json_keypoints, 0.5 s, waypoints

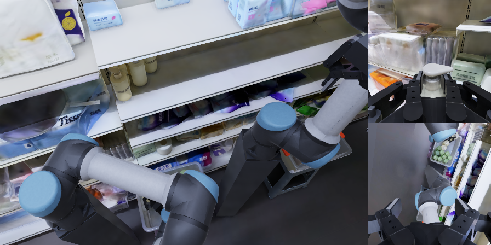R -196 -268 602, 10 -2 -99, 96 27 9, 85. L 87 120 -344, 87 42 -26, 43 -90 0, 28. Camera -327 66 939, 49 -17 -85, -34 -94 0
{"right": {"points": [-207.8, -265.0, 721.2, -246.0, -281.8, 597.0, -145.3, -253.7, 606.6]}, "left": {"points": [-17.2, 69.9, -313.4, 97.8, 98.2, -344.2, 77.0, 141.7, -344.3]}}

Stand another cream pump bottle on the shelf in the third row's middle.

{"right": {"points": [-207.7, -265.0, 721.3, -246.0, -281.7, 597.2, -145.3, -253.7, 606.7]}, "left": {"points": [-16.2, -54.4, -173.1, 93.8, -23.8, -211.2, 86.9, -5.0, -210.7]}}
